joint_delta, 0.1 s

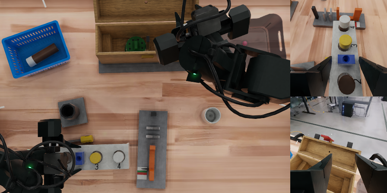R joints -18 93 72 -21 42 33, 238 -86 233, 82 31 -49, 35 -93 1, 40. L joints -21 66 29 -13 -15 -17, -66 169 89, 2 -67 -74, -100 -3 0, 49. Camera 2 1 858, 11 0 -99, 0 -100 0

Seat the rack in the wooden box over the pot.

R500500500500500500501 L503511493517504506501
